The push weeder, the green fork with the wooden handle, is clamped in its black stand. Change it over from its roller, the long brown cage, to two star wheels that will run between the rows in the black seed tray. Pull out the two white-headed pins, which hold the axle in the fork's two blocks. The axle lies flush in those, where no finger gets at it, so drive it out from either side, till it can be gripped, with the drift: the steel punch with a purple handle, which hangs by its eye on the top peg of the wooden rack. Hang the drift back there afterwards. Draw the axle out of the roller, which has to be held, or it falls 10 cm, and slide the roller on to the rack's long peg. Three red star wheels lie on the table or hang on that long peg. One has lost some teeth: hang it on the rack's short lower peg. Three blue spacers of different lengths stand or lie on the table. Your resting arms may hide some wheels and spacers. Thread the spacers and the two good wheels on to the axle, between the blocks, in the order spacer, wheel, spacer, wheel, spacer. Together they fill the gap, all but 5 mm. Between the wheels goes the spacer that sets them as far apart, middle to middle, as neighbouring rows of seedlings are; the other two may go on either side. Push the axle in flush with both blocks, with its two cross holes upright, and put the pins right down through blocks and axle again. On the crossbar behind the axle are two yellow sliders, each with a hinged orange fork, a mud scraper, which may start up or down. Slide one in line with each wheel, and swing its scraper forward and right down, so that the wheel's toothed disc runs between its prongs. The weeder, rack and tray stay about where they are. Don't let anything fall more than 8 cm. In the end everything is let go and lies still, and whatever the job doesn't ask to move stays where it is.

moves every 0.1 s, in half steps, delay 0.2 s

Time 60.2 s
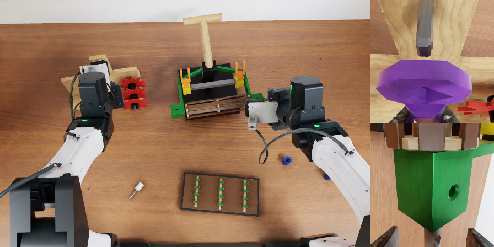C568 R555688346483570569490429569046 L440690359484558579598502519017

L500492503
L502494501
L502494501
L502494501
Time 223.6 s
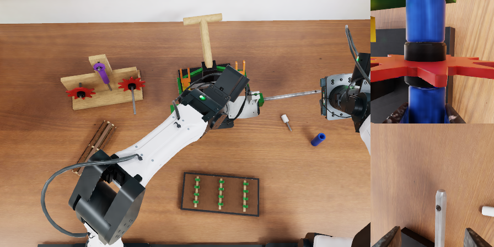C568 R587678345499581558511558419042 L523689341524585546512545411022

R496510499
R496510499
R497510500
R498510499
R498508499
R498506499
R498506499
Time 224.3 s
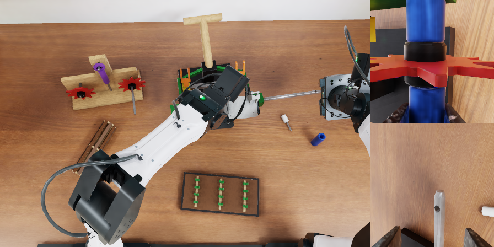C568 R587679345499581558511558419042 L523689341524585546512545411022

R498506499
R497506500
R497504500
R497504500
R498504499
R498504499
R498504499
R498504499
R499508502
R498510506
R498518511
R500528516
R500534516
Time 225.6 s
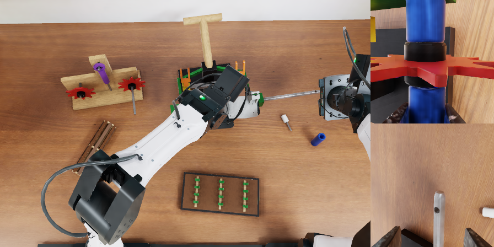C568 R587680346499581559511558420042 L523689341524585546512545411022

R498532511
R498524509
R498520509
R499518507
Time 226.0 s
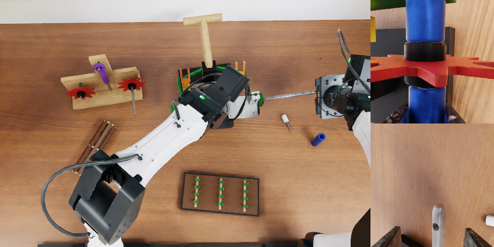C568 R587684349499581558511558419042 L523689341524585546512545411022

R499520507
R499518504
R499516504
R497512503
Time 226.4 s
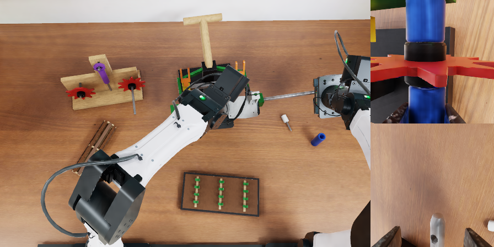C568 R587687350499581559511558419042 L523689341524585546512545411022

R499510502
R499506502
R500506500
R500504500
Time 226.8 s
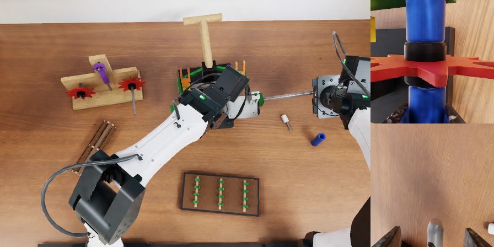C568 R587688351499581558511558419042 L523689341524585546512545411022

R500504500
hold
R500504500
R500504500
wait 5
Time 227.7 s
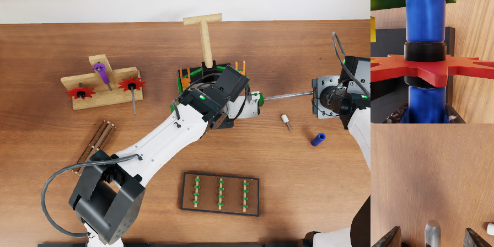C568 R587689351499581558511558419042 L523689341524585546512545411022

R500500500498500499493
R500500500498500499493
R499500502500500500486
R499498502500500500486
R499496502500500500486
R499498502500500500486
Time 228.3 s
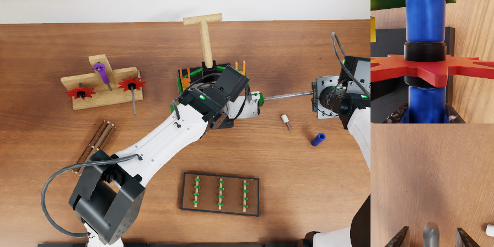C568 R587689351499582558511557419027 L523689341524585546512545411022

R499496502500500500488
R499496502500500500492
R499496502500498500493
R499496502500500500495
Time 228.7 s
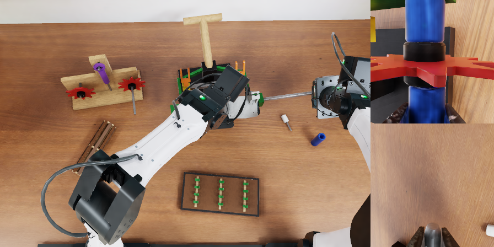C568 R587689351500582558511557419010 L523689341524585546512545411022

R499496502500500500495
R494496500
R493494499
R487494499
R486494498
R477494496
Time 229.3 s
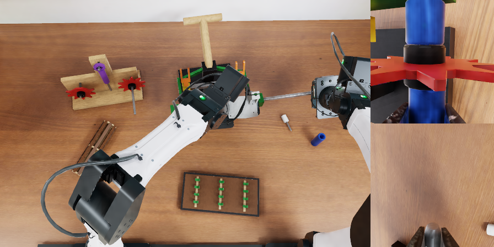C568 R587689351499582558511557419010 L523689341524585546512545411022

R470494495
R463494491
R455494490
R448496492
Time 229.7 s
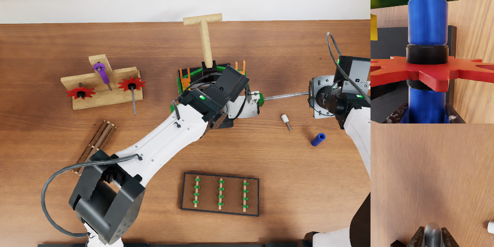C568 R585689351501582558512557419010 L523689341523585547512545412022

R450494491502498504491
R450494491502496507491
R451492492502496507491 L501504498
R456492493502496507491 L501504498
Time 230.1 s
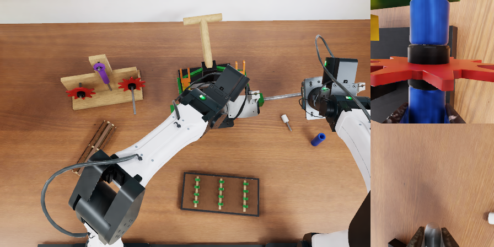C568 R580689350504582557511556418010 L523689341523585547512545412022

R463492494502496507491 L501504498
R464492493502494507491 L501504498
R461492493501494508491 L501504498
R458492493501494508491 L501504498
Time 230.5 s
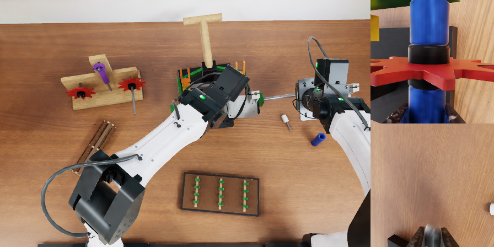C568 R577689349505582557511556418010 L523689341523585547512545412022

R458492493501494508491 L500504497
R464492493502494510491 L500504497
R470492495502494510491 L500504497
R473492495502494510491 L500504497
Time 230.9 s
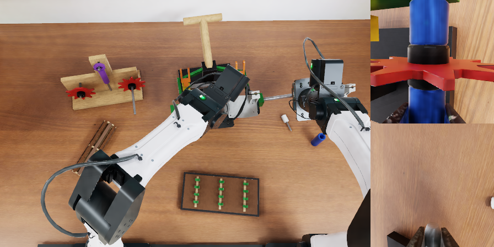C568 R575689349505582557512556418010 L523689341523585547512545412022

R473492495502494510491 L500504497
R473492495501494508491 L500504497
R473492495502494507491 L500504497
R474492496503494508491 L500504497
R474492496501494508491 L500504497
R476492495501494508491 L498504499
R477492496501494508491 L498504499
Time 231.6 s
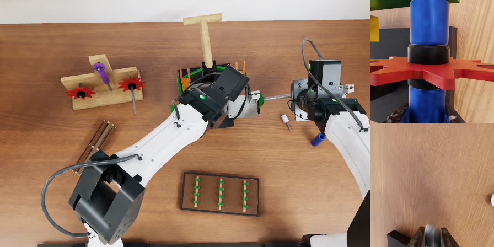C568 R574689349505582557511557418010 L523689341524585547512545412022

R477492496501494508491 L498504499
R477492496501494508491 L500504497
R477492496501494508491 L500504497
R477492496501494508491 L498504499
R477492496501494508491 L498504499
R477492496502494507491 L500504497
R479492497502494507491 L500504497
R483492498502494507491 L500504497
R486492498502494507491 L498504499
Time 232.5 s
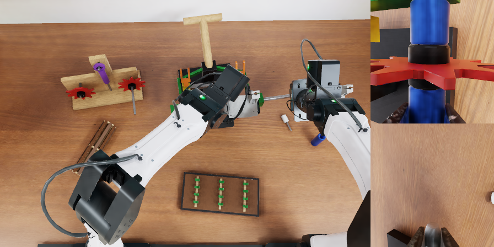C568 R574689349505582557511556418010 L523689341524585547512545412022

R486492498502494507491 L498504499
R486492498502494507491 L500504497
R486492498502494507491 L500504497
R486492498502494507491 L498504499
R486492498502494507491 L498504499
R486492498502494507491 L498504499
R490492499502496504491 L500504497
R496492499 L500504497
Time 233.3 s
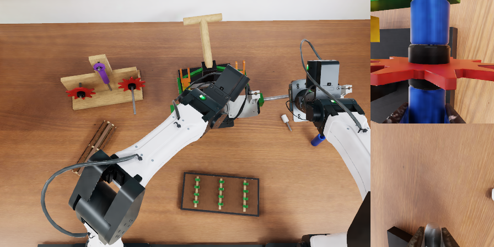C568 R573689349503582557511557418010 L523689341524585547512545412022

R502492501 L498504499
R507494501 L498504499
R511494502 L498504499
R511494502 L498504499
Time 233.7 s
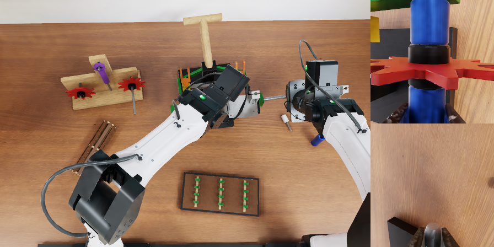C568 R570689348498582557511557418010 L523689341524585547512545412022

R511494502 L498504499
R511494502 L498504499
R513494503501502496533 L498504499498500499518
R513494503501504496533 L498504499498500499518
R519494503502506494522 L498502499500500500512
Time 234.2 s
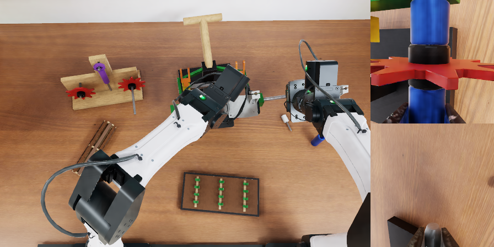C568 R570689348497582557511557419015 L523689341524585547512545412025

R532498506502510489500
R537500506502512486500 L499496502
R540502506500512484500 L500494503
R538496502502512483500 L500488500
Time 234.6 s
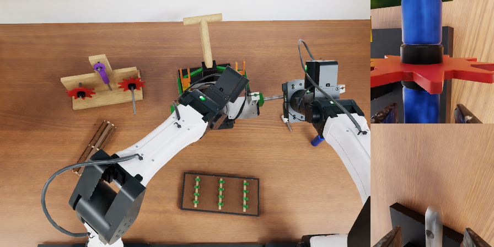C568 R566688348491582557511558419041 L523690341524586546512544411038

R537490497502512483500 L501480496
R540476487502512483509 L502464489
R545468481502512483509 L503446481
R552466477500506479505 L491420486503498497500
R558466476498500477500 L479402487503496497500
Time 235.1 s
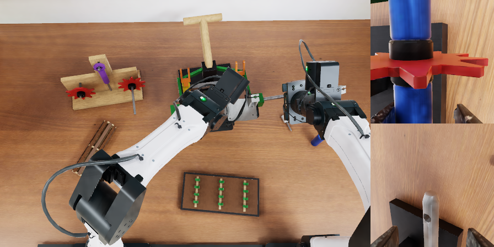C568 R566686345491582557512557419048 L522691339522587544511543410039

R561478482498490472500 L460392500502496494500
R570482489499482467500 L444392512501494493500
R566486497499482467500 L447400528505494491500
R564488500499480467500 L439402534507494492493
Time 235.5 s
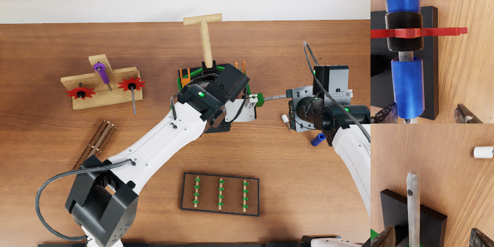C568 R567683338489584553518554418050 L518685335517591538509537408039

R564484503500480466500 L436404531505496494493
R565484501500480466500 L430402532505496494486
R560484507502488470500 L451412529509498492487
R563486504502484470500 L449418528508500494492
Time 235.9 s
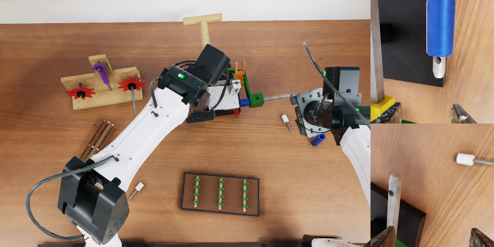C568 R570683335487587547533549419050 L506679339514593534513532406030

R567486500499480467500 L439422524504500495500
R569488497499478465500 L434424530503498497500
R568488498499474465500 L430446537501498498500
R569492497497474463500 L430470540497500500500
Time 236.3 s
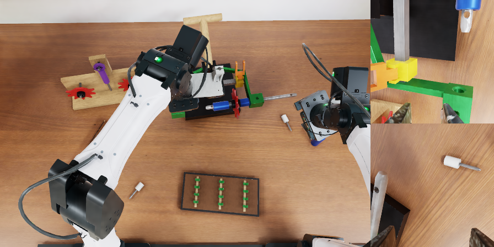C568 R573683332486589543545545423050 L496671342513594531516529406020

R569492499498474466500 L429488539493502502500
R567496500496474465500 L432502542493502502500
R565500501495474466500 L435508544496504502500
R564506503492476467500 L440510541496504502500
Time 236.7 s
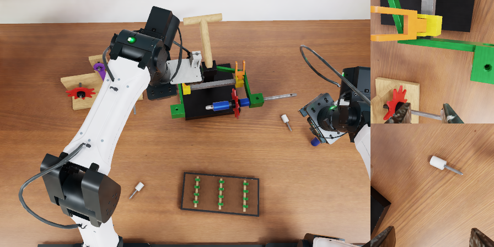C568 R576683328486591539560539430050 L484670347510596526518524405020

R565510504491476468500 L437514538495504503500
R565516504489476467500 L435514541495504503500
R567518500488474465500 L431516543493504502500
R563514504489482470500 L451506535
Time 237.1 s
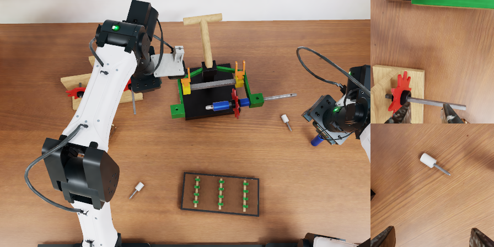C568 R579683326486593534572533439050 L474676352508598519518518403020

R565514504491482468500 L451508535499504502500
R568516501489480467500 L447508536497504500500
R569518499486480467500 L444508536497502500500
R575520496485474463500 L444514534496500502500
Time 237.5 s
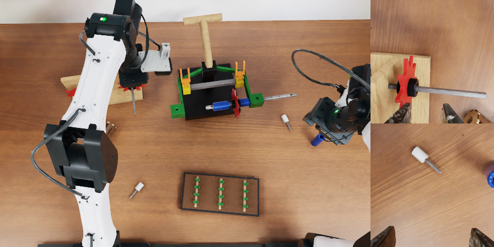C568 R580684325486595529581528449050 L466681357506599513517512402020

R579522495483470459500 L452512530497502503500
R575518496486476461500 L469500523
R576524498485476463500 L477500517
R576528498485476463500 L484500512
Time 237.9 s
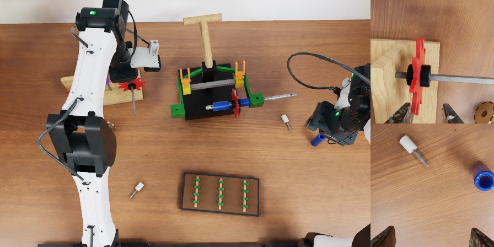C568 R583687323488597522590519462050 L458687362505600507517506402020

R574526498486482467500 L486498509
R567528500489488470500 L486500504
R562528501490494472500 L487500499
R561534500490498472500 L487498502
